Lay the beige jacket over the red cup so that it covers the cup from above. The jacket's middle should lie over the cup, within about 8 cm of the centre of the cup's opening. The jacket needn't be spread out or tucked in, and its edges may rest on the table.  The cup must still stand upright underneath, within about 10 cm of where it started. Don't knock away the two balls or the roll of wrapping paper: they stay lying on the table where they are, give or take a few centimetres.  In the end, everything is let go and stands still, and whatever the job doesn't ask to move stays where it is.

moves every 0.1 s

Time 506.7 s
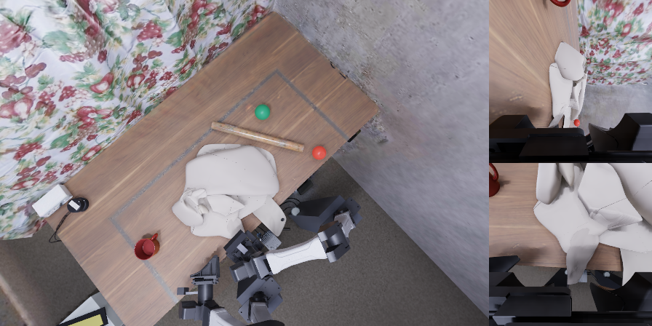C580 R503794214464587532570503572074 L474781207496526597499403526062

R502503501 L510512499504504499500
R501501502 L510513499504504498500
R501500502 L510511499504504498500
L510512499504504497500
L510510499503503497500
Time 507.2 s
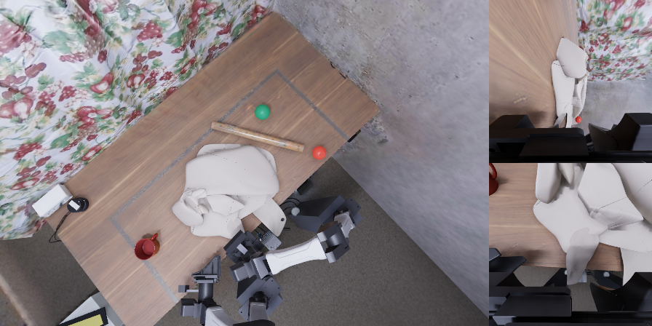C580 R503795214464587533570502572074 L475785207500523597501403523062

L509506499503502497500
L507503499503501497500
L507502499502501497500
L507502499502501496500
L507501499502501496500
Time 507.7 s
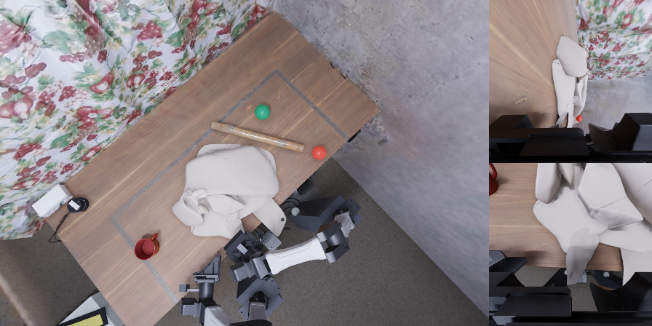C580 R503795214464587533570502572074 L476786207501522597502403522062

L506501499502500495500
L505501500502500496500
L504500500
L504501500
L502501500
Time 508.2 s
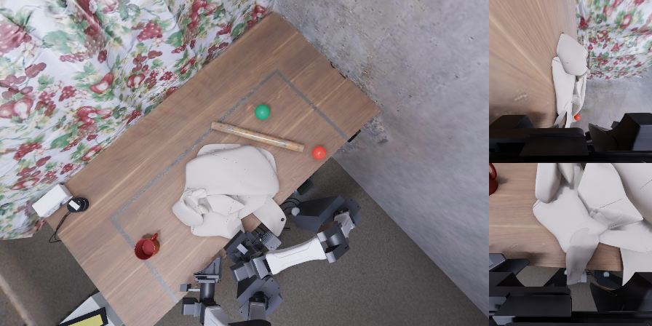C580 R503795214464587533570502572074 L477786207502520598500402520062

hold
hold
hold
hold
hold
hold
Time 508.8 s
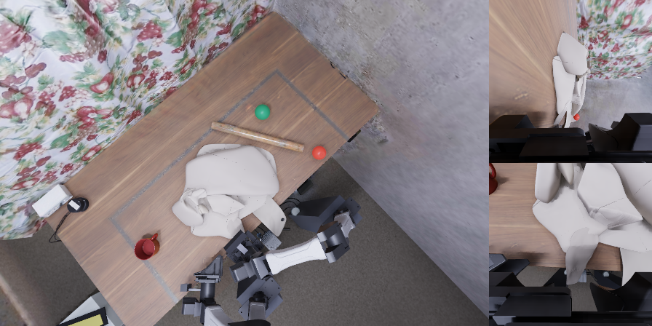C580 R503795214464587533570502572074 L477786207502520598499402520062

R500509502
R499517505
R499527506
R497533506
R494533504
